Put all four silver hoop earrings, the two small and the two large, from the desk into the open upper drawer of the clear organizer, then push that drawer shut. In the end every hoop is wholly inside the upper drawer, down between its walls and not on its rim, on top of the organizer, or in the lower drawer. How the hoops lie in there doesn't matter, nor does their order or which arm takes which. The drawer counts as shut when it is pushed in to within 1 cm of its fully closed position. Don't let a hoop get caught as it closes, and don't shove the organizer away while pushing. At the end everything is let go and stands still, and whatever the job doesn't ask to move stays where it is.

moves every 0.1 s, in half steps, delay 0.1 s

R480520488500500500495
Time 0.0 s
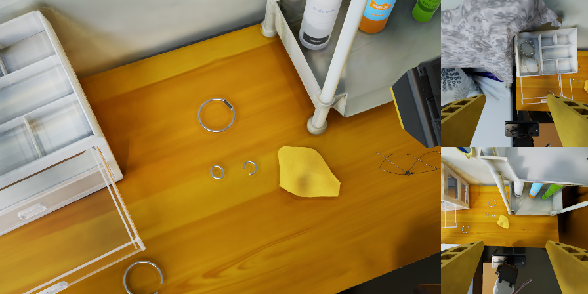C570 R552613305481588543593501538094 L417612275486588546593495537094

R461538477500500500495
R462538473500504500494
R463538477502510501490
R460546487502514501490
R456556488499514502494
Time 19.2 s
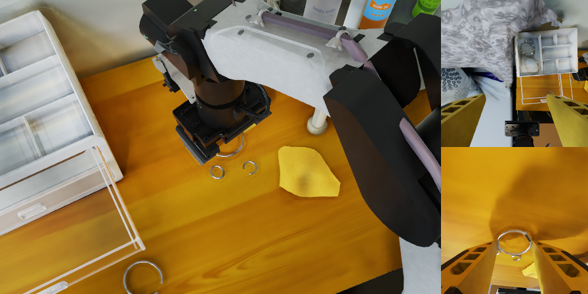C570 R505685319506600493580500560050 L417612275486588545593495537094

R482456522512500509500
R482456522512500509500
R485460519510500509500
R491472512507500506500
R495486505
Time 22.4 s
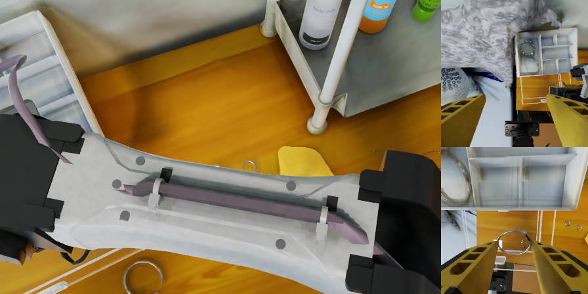C570 R459651288484596523589504545050 L417612275486588545593495537094

R510568494502502486500
R508562494501502488500
R508562494501502488500
R510562492501502488500
R510562492502502486500
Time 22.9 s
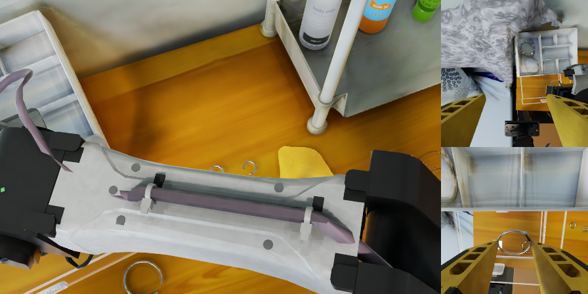C570 R459656288484596523589504544050 L417612275486588545593495537094

R510562492502502486500
R508556492501502488500
R510554492502502486500
R510548492502502486500
R510548492501502488500
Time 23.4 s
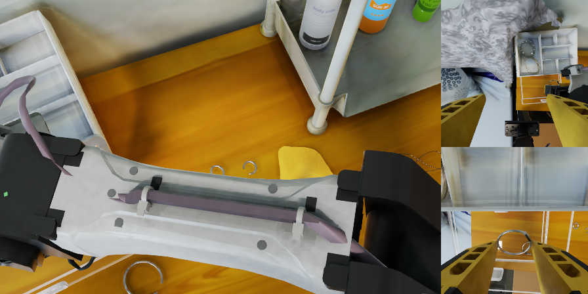C570 R459658288484596523590504544050 L417612275486588545593495537094

R510546492501502488500
R510546492501502488500
R508536494501500490500
R505522497502500494500
R502508501
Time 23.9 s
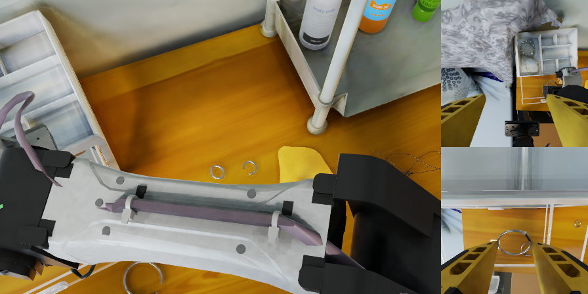C570 R460663287489597524590499544050 L417612275486588545593495537094

hold
hold
hold
hold
R500500500500500500514
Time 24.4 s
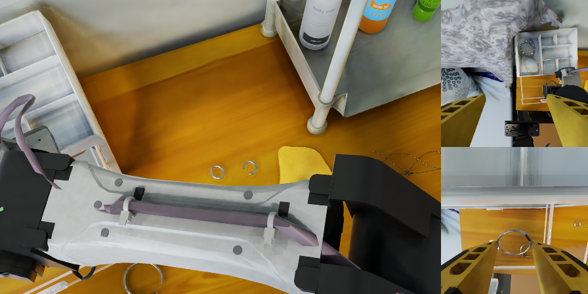C570 R460664287489596524590499544050 L417612275486588545593495537094

R500500500500500500511
R500500500500500500506
hold
hold
hold
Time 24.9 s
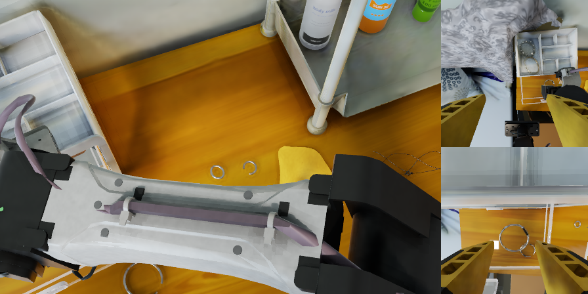C570 R460664287489596524590499544062 L417612275486588545593495537094

R500468500
R501434498
R511404484507500506500
R519390470514500516500
R539410455525500523500
R553424450535500530500
